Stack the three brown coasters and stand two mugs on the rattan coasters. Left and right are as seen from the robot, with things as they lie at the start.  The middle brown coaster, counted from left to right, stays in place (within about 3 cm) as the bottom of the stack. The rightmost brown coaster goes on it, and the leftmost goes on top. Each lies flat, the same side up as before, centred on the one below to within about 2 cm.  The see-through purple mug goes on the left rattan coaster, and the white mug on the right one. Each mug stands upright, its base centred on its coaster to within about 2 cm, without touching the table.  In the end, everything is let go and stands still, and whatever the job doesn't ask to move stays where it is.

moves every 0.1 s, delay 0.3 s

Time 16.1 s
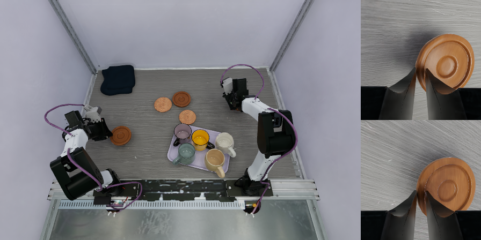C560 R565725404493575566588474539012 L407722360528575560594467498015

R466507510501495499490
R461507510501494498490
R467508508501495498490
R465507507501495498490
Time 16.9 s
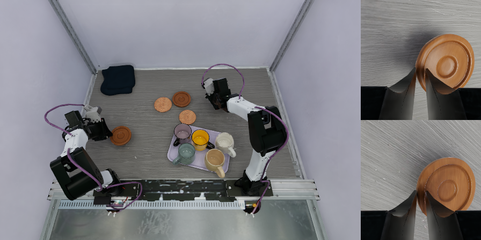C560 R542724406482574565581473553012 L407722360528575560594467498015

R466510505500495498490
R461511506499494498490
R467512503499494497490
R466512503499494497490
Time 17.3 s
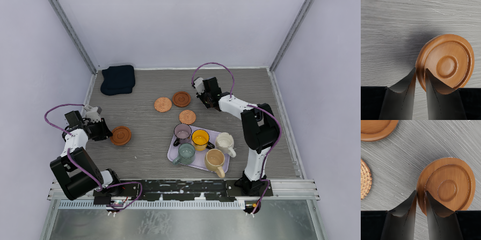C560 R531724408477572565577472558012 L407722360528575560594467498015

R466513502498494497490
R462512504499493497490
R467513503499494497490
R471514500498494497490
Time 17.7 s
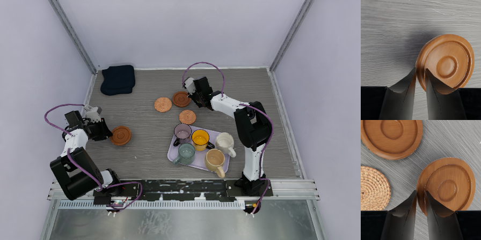C560 R519724410472572564572472563012 L407722360528575560594467498015

R477514500498495496490
R479513502498496496490
R481513501499496496490
R483514499498496496490
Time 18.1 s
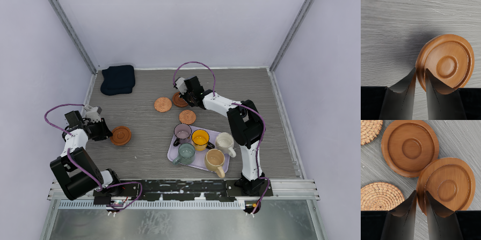C560 R507724411467571562568472568012 L407722360528575560594467498015

R487515499498496496490
R489514500499497496490
R490514500499497497490
R490514500499497496490
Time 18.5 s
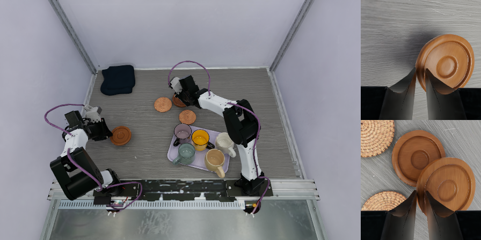C560 R502724412465571561565472570012 L407722360528575560594467498015

R488514500499496496490
R490513500499497496490
R494514499499497496490
R497514499499498496490
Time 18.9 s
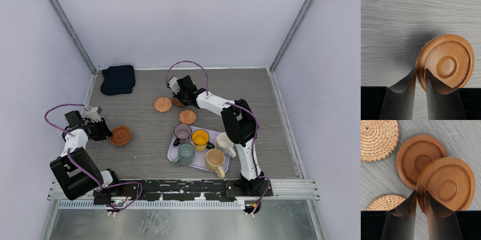C560 R499724412464571561564472571012 L407722360528575560594467498015

R498514499499498497490
R499514499499498497490
R499514499499498497490
R499514499499498496490
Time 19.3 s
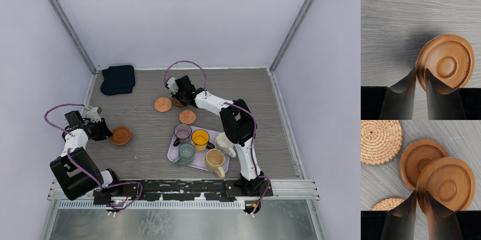C560 R497724412464571560563471572012 L407722360528575560594467498015

R499514499499498497490
R498514499499498497490
R498514499499498497490
R499514499499498497490
R499514499499498497490
R499514499499498496490
R499514499499498497490
R499514499499498497490
R499514499499498497490
R499514499499498497490
R499514499499498497490
R499513499499498497490
R498510499
R498505500
R498500500
R498499500
R498499500
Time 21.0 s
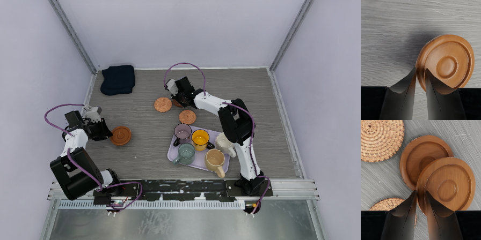C560 R498727412465573559562471573012 L407722360528575560594467498015

R498499500
R498499500
R490501502
R483503504
R475506507
R473508508
R480512506
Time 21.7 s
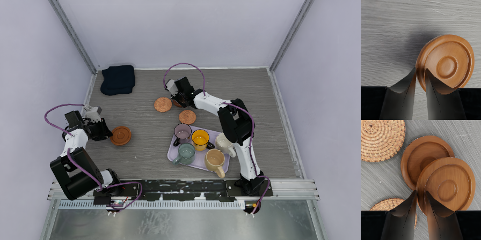C560 R497728412464573559561471574012 L407722360528575560594467498015

R488514505499504499490
R498513503499505499490
R502510503499505499490
R504504503500505500490
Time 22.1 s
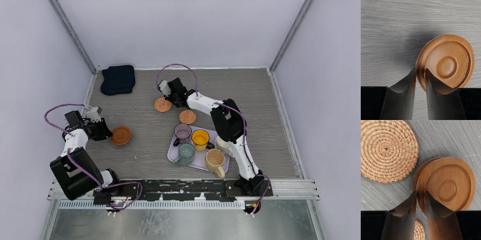C560 R487731414462572558558470576012 L407722360528575560594467498015

R503502503500504500490
R503502503500504500514
R503502503500504500510
R503502503500504500509
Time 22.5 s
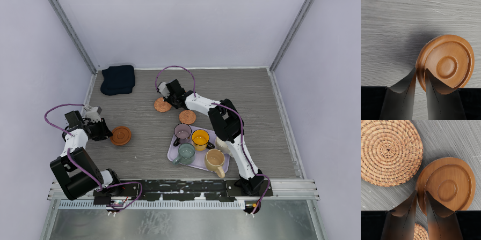C560 R487734414463573557558470576012 L407722360528575560594467498015

R503502503500504500500
R502501503500503501500
R501500502
R502487501
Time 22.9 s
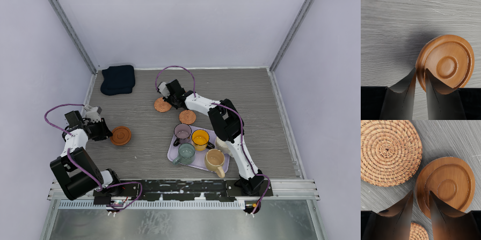C560 R487734414464573558559470575022 L407722360528575560594467498015

R502474500
R512468491498504500500
R523464482497507499500
R534462472495509499500
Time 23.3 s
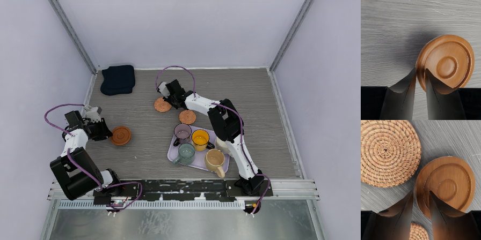C560 R487734415464573558560470574022 L407722360528575560594467498015

R530466476497507499500
R532470474496508500505
R536480472495509499505
R545489464492510497505
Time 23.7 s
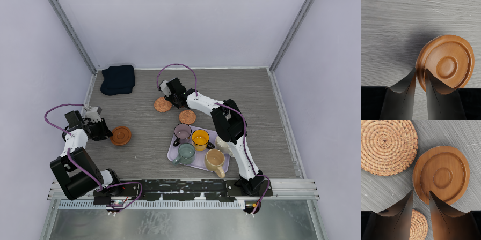C560 R490730412467575557562471573022 L407722360528575560594467498015

R538490469493509497500
R538484471494509498500 L506500505
R540483471495510499500 L513500510500501500490
R547485465493511498500 L518500515
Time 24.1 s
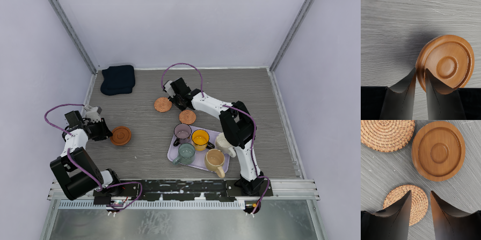C560 R498723403471577556566473570026 L407722360528575560594467498015

R542487470494510498500 L513500513
R541486471494510498505 L515500518500498500490
R542489469494510497505 L520500524500498500490
R548492462492511496500 L529500530
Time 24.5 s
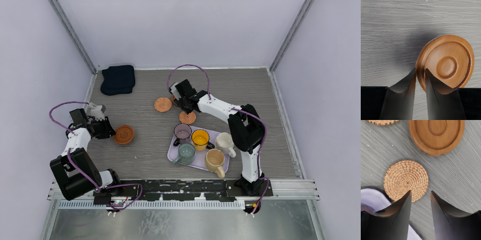C560 R506720395476580555570476567027 L412722362530575559594467494015

R542492468493510496500 L522499526
R542491468493510497500 L520499527501496500490
R543492466493510497500 L520498529501496500490
R549494460491511496500 L525498534501497500490
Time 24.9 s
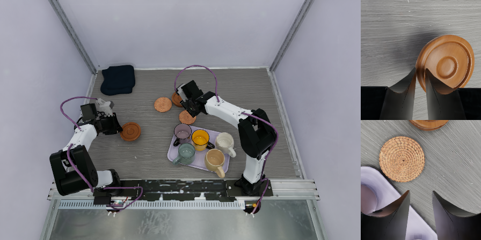C560 R514716388480583553575478563031 L420722368532576557594467491014

R542494465492510496500 L522498528502498500490
R541493466493510496505 L521498528502496500490
R542495464492510496505 L521498529502496500490
R549498457490511495500 L527498535502497500490
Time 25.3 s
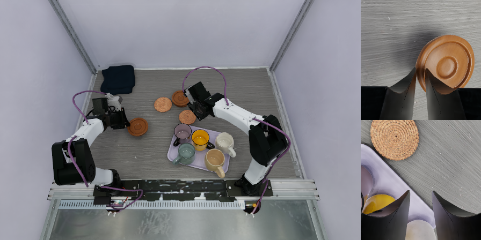C560 R523713381485585550579480558031 L429723375534576556594466489014

R543497464491509496500 L523498529502498500490
R543497463492510496500 L522498529502497500490
R543499461491510496500 L522498529502496500490
R547502455489510495500 L528498534502497500490
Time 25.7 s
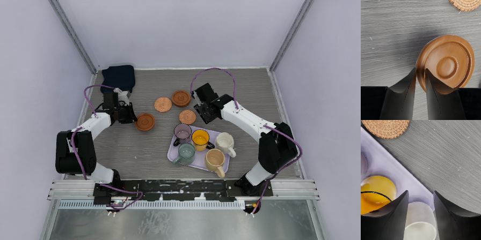C560 R531710374489587548582481554035 L436723381534576555593466489014

R541502461490509495500 L524499528
R540506461491508496500 L523499528502498500490
R540512459491507496500 L523499529501497500490
R545517454491507496500 L529498534501498500490
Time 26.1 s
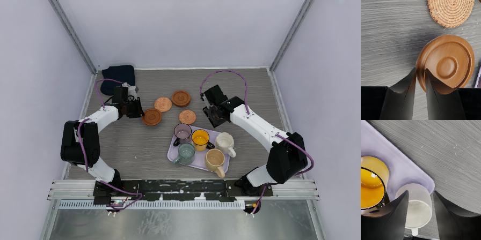C560 R540708367493589545586482548035 L445722389535576555593466488014

R537513461492505496500 L524499526
R524508472494503497500 L523501522
R513507482494501498500 L523503522499498501490
R510509485494500498500 L527503526
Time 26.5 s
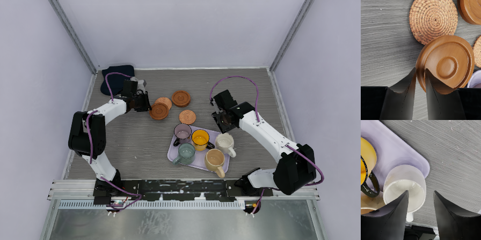C560 R551708357499591542589482541035 L456722399537575555593466485014

R510509485494500498500 L523504521
R509509485494500498500 L518505516498498501490
R509509485494500498500 L512505513498498501490
R509509485494500498500 L511504513498498501490
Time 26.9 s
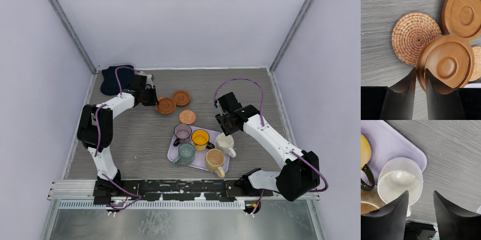C560 R554708355499591542590482540035 L465721407538574556592465483014

R509509485494500498500 L511504511
R509509485494500498500 L510504508498498502490
R509509485494500498500 L507504506498498502490
R508508486495499498500 L505505505498498502490
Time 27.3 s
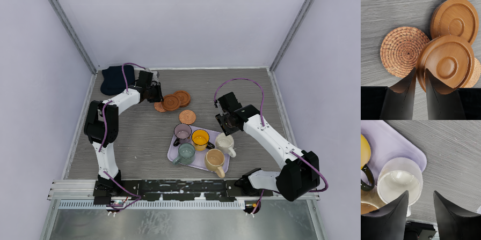C560 R554708355499591542590482540035 L470721412538574556592465483014

R504503490497499499500 L504506505498498501490
R501500495 L504506505498498501490
L505505505
L503504504
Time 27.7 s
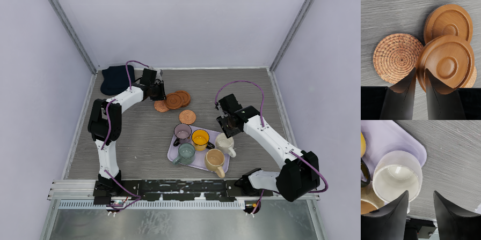C560 R555710353501593538590482540035 L474721414539574555592465482014

L501504502
L499504501
L497505500499498502490
L498505500
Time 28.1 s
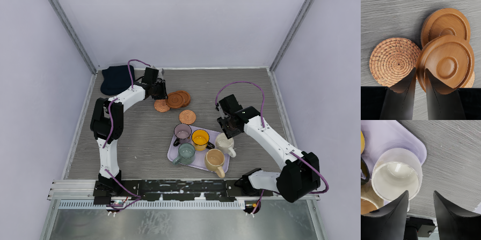C560 R556710352502593537590482540035 L475721416539574555592465482014

L498504500
L498505500
L498504500
L498504500
L498504500
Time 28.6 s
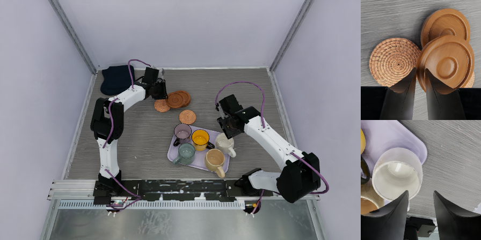C560 R556710352501593537590483540035 L476721416538574555592465483014

L498505500
L498504500
L498504500
L498504500
L499504500
L499504500
L499503500
L499502500
hold
